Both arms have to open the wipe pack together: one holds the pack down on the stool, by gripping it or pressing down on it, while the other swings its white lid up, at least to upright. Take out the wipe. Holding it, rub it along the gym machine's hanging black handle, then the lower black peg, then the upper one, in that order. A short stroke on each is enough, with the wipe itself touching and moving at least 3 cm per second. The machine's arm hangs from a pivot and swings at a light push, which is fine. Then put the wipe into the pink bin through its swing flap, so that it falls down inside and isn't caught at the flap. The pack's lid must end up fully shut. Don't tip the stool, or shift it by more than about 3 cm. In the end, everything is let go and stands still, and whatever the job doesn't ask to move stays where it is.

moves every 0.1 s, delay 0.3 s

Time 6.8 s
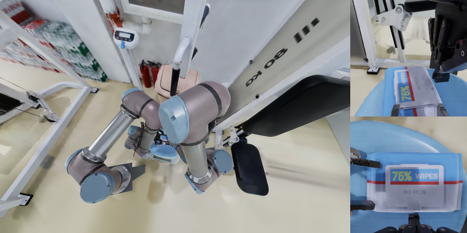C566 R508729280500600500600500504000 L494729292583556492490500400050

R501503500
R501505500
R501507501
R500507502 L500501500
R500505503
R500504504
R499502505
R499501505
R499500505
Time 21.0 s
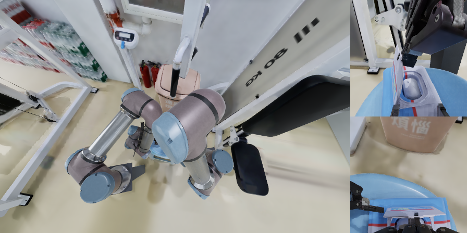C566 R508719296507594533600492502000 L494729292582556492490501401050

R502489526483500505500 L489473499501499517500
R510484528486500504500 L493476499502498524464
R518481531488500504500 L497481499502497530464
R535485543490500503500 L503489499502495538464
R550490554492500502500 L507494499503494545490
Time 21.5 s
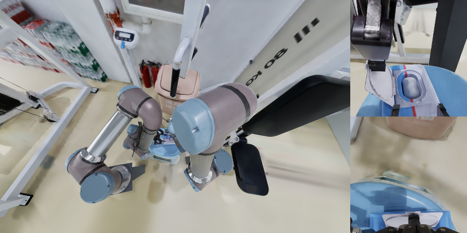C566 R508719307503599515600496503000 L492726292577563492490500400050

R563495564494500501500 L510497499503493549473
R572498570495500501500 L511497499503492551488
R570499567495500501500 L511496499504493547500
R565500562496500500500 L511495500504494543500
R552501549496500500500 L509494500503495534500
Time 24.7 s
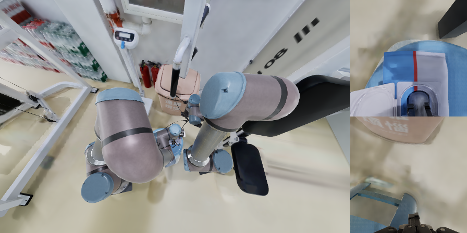C566 R539715340500600500600500503000 L508731293500600501506501400014

L499502500
hold
hold
L499501500499499500485
L499501499499499500485
L500501500500499500485
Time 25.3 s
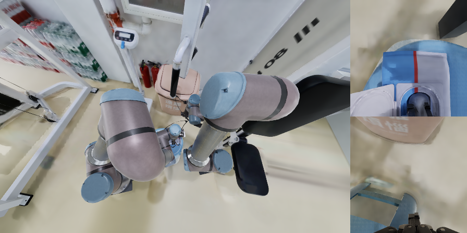C566 R539715340500600500600500503000 L508733293500600501506501400014

hold
L499501500500500500492
hold
L499498500
L499495500
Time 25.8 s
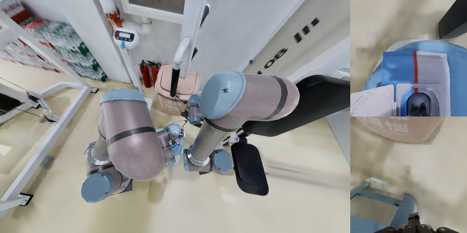C566 R539715340500600500600500503000 L508733293500600500507500400004

L499492500
L499489500
L500479500
L500471500
L499464500
L499459501
L494455504501503497496
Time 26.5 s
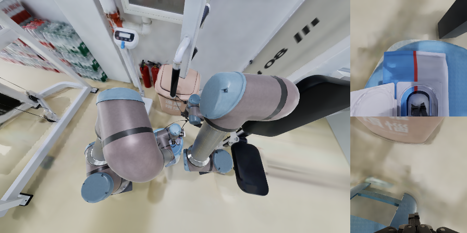C566 R539715340500600500600500503000 L508730293500600500506500400004

L489451506502505495496
L476441514504511488496
L465431520506515482496
L456422526508519477496
L451415530509522474496
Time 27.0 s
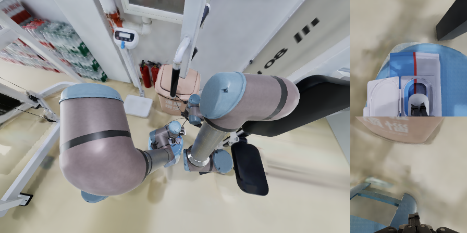C566 R539715340500600500600500503000 L507718294502600501505501400004

L451409532511521474496
L453405532512520474496
L460400531514516475496
L465397530514513476496
L471395529515509478496
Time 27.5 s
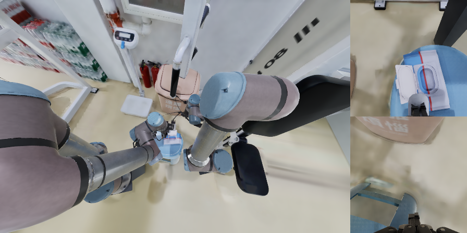C566 R539715340500600500600500504000 L495695302525597505487509401004

L475393529515507479496
R495500497 L479391529515505480496
R489500494 L480390529515504480496
R476500485 L481389529515503480496
R464499478500499500500 L481389528515503480496
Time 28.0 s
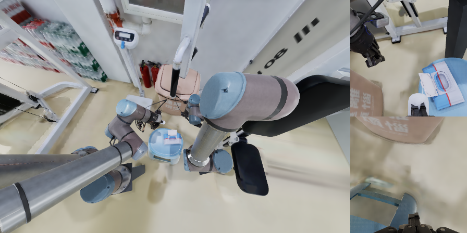C566 R539715340500600500600500504000 L484662312550585515479529407004

R450499469 L482389528516503480496
R439498463 L482389528516503481496
R435498460500498500500 L482390528516503481496
R435498460 L482392527515503481496
R442498463 L483402524513503483496
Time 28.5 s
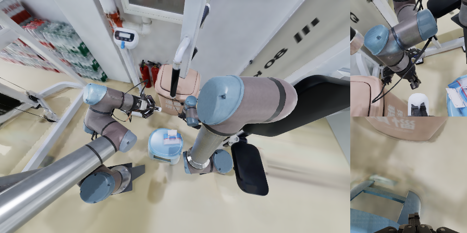C566 R531715336500600500600500504000 L479633320565572524483545412004

R449498467 L485412521512503485496
R461499474 L488430517510502488496
R470499481 L491447513508502491496
R480499488 L494465508505501494496
R488499493 L496478505503501496496
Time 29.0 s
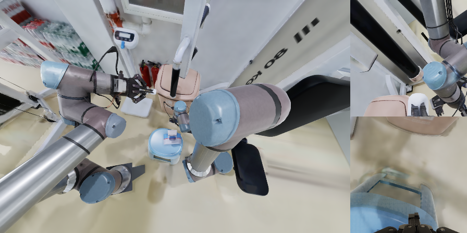C566 R513714324500600500600500505000 L474603328578554531491560420004

R494500496 L498488502
R497500498 L499493501
L499496500
L500498500
hold
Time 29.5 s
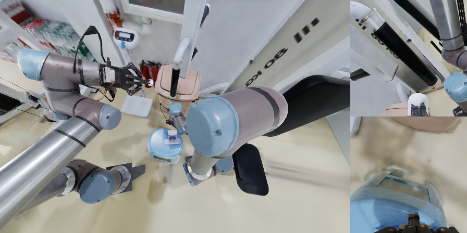C566 R507714320500600500600500506000 L472592331582548533494564423004

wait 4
R500505496 L508505497
R501510491 L515510494
R501518488 L534522487
R501524485 L550533480
R501519476 L559538477
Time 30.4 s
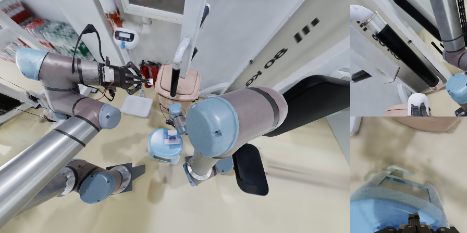C566 R507714320500600500600500506000 L473592331582547533494565424004

R502512468 L562540475
R502503460 L554533480
R503496455 L546525484
R503496453 L533505495
R503498452 L524489504
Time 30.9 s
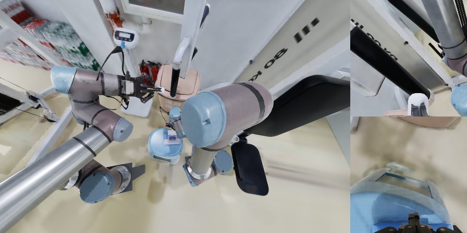C566 R507719315500600500600500506000 L487600326582547533494565424004

R503506454 L516475513
R503512456 L511465519
R502518462 L508460522
R502522467 L506457524
R502522474 L505457524
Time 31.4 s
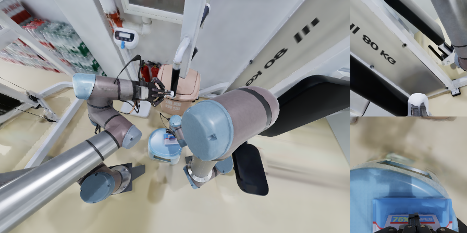C566 R508719301500600500600500506000 L497601325582547533494564424004

R502521479 L505457524
R502517484 L497462517
R501514488 L490468509
R501511491 L480473507
R501509494 L474477508
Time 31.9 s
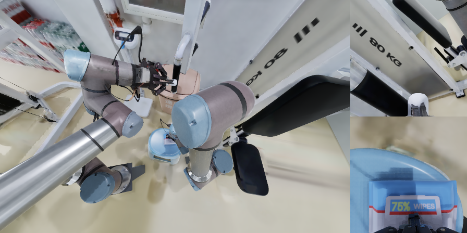C566 R508725292500600500600500506000 L499589331582547533494564424004

R501507496 L467476525
R501505497 L462475543
R500504498 L466474566497501499496
R500503498 L472474584494502498496
R500502499 L489477596488504496496
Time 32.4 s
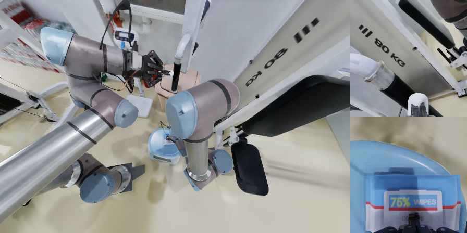C566 R509728290500600500600500506000 L493580335582547533494564424004

L504481604484506495496
L517486606480507494496
L525489606478508493496
L526492596479507493496
L526493587480507493496
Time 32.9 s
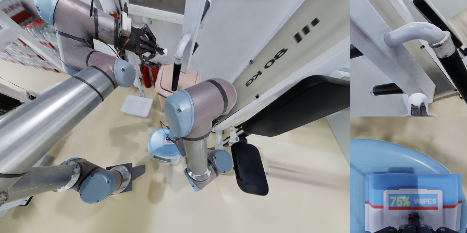C566 R509729289500600500600500506000 L488573360584547527493558419004

L521495568484505495496
L516497552488504496496
L510499534492503497496
L506500520495502498496
L503500511497501499496
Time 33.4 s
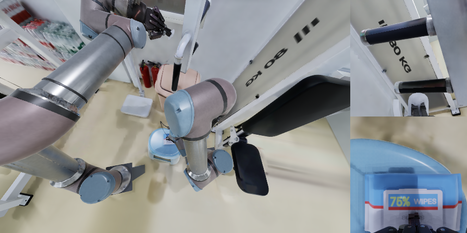C566 R509729289500600500600500506000 L495570387589545511490541409004

L501501505
L500501503
hold
hold
hold
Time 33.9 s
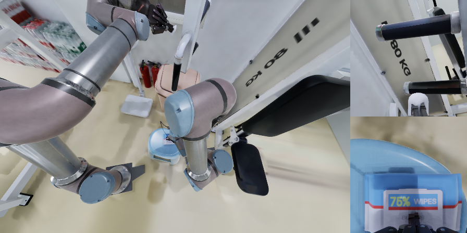C566 R509729289500600500600500506000 L497569394590544507489537408004

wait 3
L509504503
R500501500 L518509506
L540520515
L560529522
L570533526
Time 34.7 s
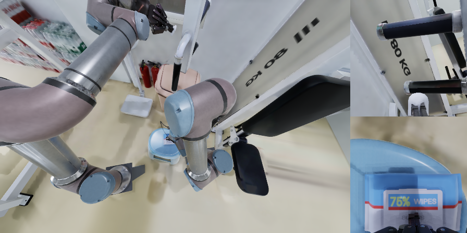C566 R509729289500600500600500506000 L497570394590544506489536407004

L574535527
R500494499 L563531519
R500487498 L551527512
R501473493500499500540 L531520495
R501461487500499500540 L515514481
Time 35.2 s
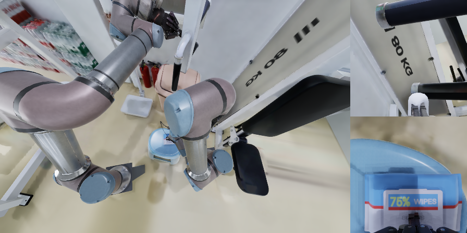C566 R509729289500600500600500506000 L513578401590544506489536407004

R501455483500499500540 L502510469
R501454481500500500540 L494505461
R502461483500500500540 L489502457
R502469485500500500540 L486502455
R501479489500500500530 L486502454
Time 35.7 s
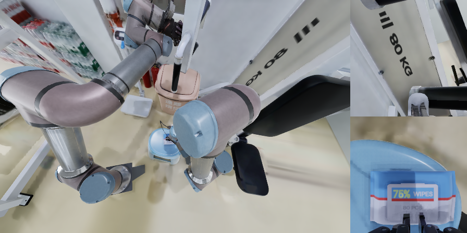C566 R509721287500600500600500506021 L522584399590544506489536407004

R501487493500500500530 L485503453
R500493496500500500519 L484502455
R500497498 L484501457
R500499498 L479495470
R500499499 L475489483
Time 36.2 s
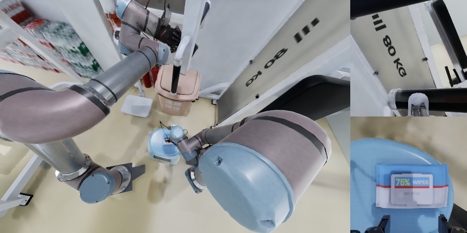C566 R509713283500600500600500506067 L518585387590544507489536407004

L479474500500500497496
L484460514500500495496
L495440529500500491496
L504424540500501488496
L510417547500501486496
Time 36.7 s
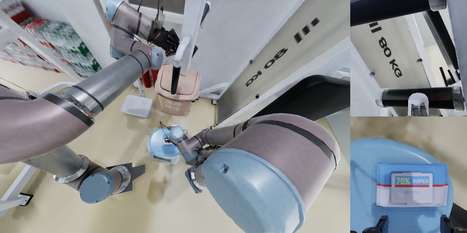C566 R509712283500600500600500506070 L512583379590543506489536407004

L513412549500501485496
L517422542500501487496
L520433534500501489496
L526453519500501492496
L532469506500500495496
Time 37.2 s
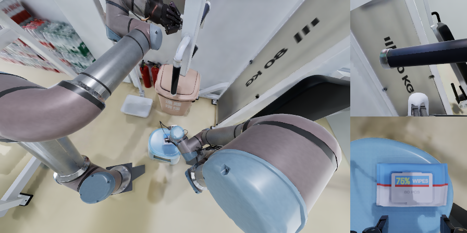C566 R509712283500600500600500506070 L513561391594532506493537408004

L525484489
L516494477
L505500467
L496501460
L490502456
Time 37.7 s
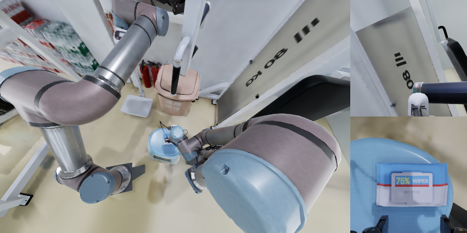C566 R509712283500600500600500506070 L520548396597525506496538408004

L487504454
L487504453
L486505453
L486504453
L485504453
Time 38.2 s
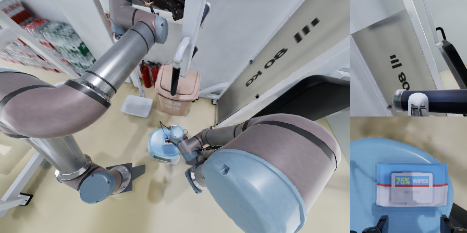C566 R509712283500600500600500506070 L519548384597524506496538408004

L482502462
L479499471
L476496483
L474493493
L479494498
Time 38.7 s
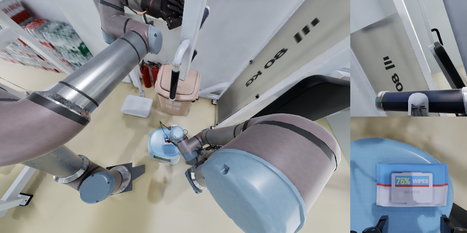C566 R509712283500600500600500506070 L515550372597524506496538408004

L486495500
L492497500
L496497499
L498497499
L499497498
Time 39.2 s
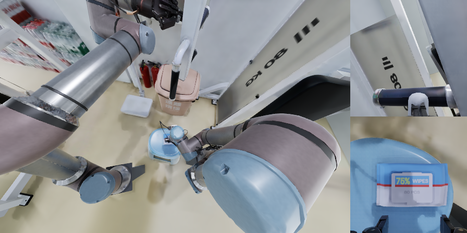C566 R509712283500600500600500506070 L508549370597524506496538408004

L499497499
L500498499
hold
hold
hold
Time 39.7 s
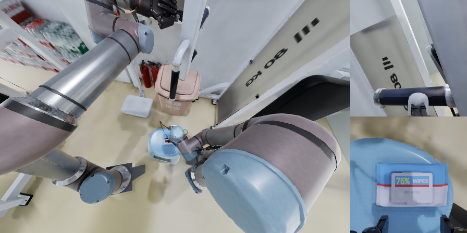C566 R509712283500600500600500506070 L508548370597524506496538408004

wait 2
L493506503
L486511506
L468525515
L451539523
L441557532498500503496
L434571539497499505496
L446586545495497512496
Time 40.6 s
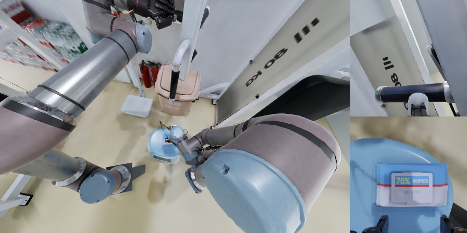C566 R509712283500600500600500506070 L504549371597524506496539408004

L458597548493495517496
L475606550491494523496
L488611551489493527496
L496613551489493530496
L502614551488492531496
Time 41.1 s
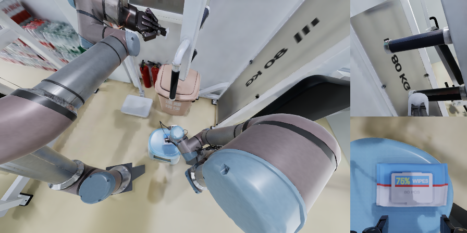C566 R509712283500600500600500506070 L488570382594532507495535407004

L504615550488492532496
L505615550488492532496
L508616548489492531496
L510616547489492530496
L514617543490493528496
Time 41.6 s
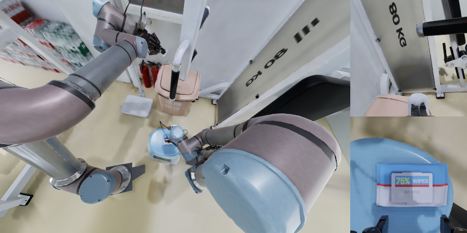C566 R509712283500600500600500506070 L487603398580559509494522403004

L518617540491493525496
L524617535492494522496
L529617531493495519496
L534617526494496516496
L539616522495496514496
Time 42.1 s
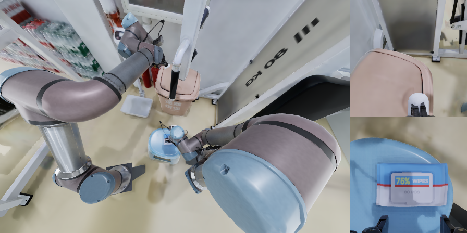C566 R509712283500600500600500506070 L490637412558581507497510401004

L541614518496497512496
L543613516497497510496
L539603515497497508496
L534594514498498506496
L527584515498498504496
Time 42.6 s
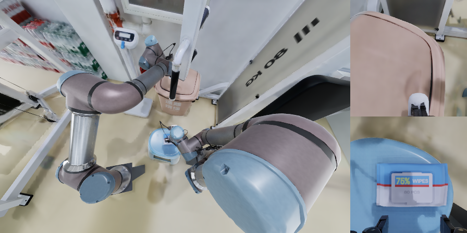C566 R509712283500600500600500506070 L500671420543590504501504400004

L522577516499499503496
L518573518
L515570519
L514568519
L513566519
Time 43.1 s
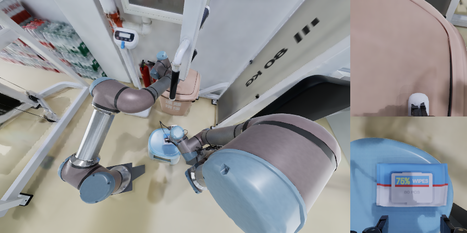C566 R509712283500600500600500506070 L510698425538592503502502400004

L511557516
L508547513
L505534508499500500540
L503522504499500500540
L501514502499500500540
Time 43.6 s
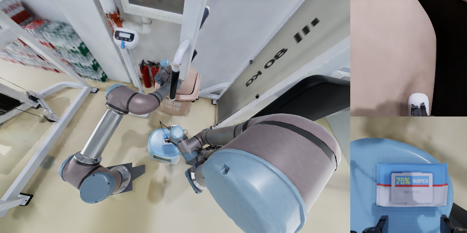C566 R509712283500600500600500506070 L515717431537593503503502400004

L500509500499500500540
L499506499499500500534
L499505499500500500520
L499504499500500500505
L499503499
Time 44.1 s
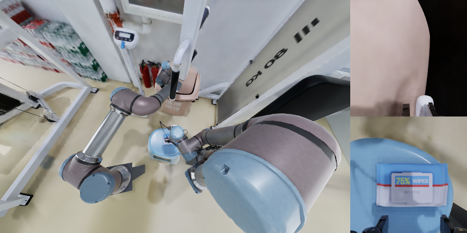C566 R509712283500600500600500506070 L516723432538593503502502400032

L499502499
hold
hold
hold
L500498501
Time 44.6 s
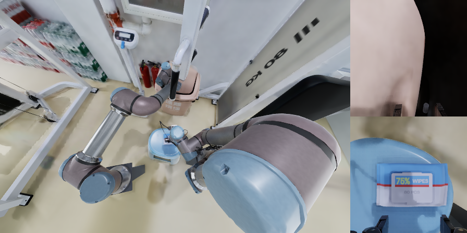C566 R509712283500600500600500506070 L516724432538593503503502400045

L500498501
L500497501
L500498501
L501498501
L501498501
L501498501
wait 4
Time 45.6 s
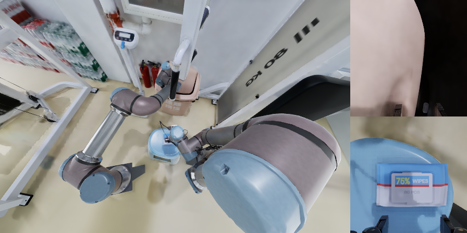C566 R509712283500600500600500506070 L516724432538593503503502400045

hold
L498492497
L496483494
L492462486
L488444479
L480426474500500500525
L474413471501501499525
L463410471503501498525
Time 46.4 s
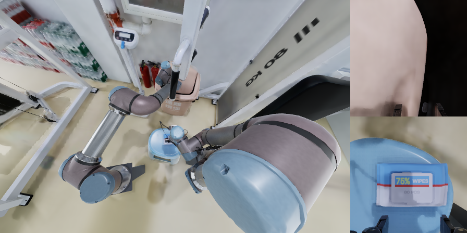C566 R509712283500600500600500506070 L515718430538593503503502400045

L456409473504502496525
L454419477505503496516
L455428480505503495500
L463444484505503496500
L470458488504502497500
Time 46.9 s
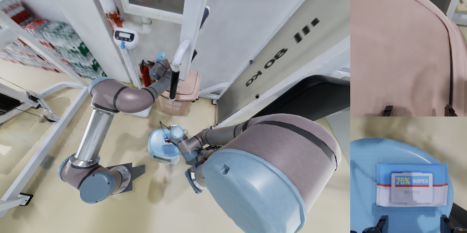C566 R509712283500600500600500506070 L507694423539592504502504400069

L480473492502501498500
L488484495
L493492497
L497497498
L498499499
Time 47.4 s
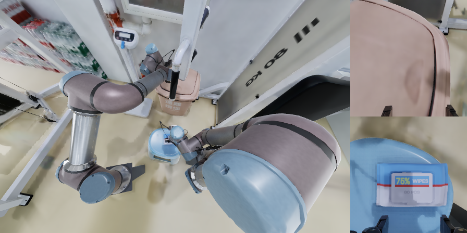C566 R509712283500600500600500506070 L497678419542590507499508400070

hold
hold
hold
hold
hold
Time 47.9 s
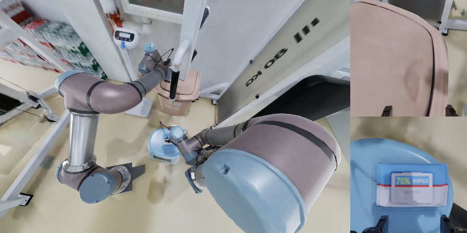C566 R509712283500600500600500506070 L495676418543590507499508400070

hold
hold
hold
hold
hold
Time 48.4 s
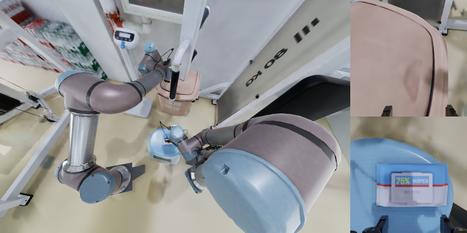C566 R509712283500600500600500506070 L495676418543590507499508400070

hold
hold
hold
hold
hold
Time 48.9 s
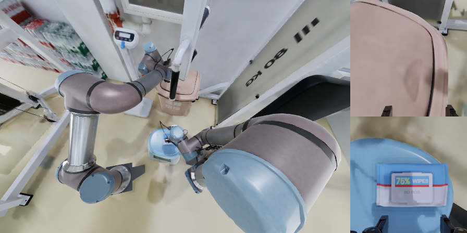C566 R509712283500600500600500506070 L495676418543590507499508400070

done
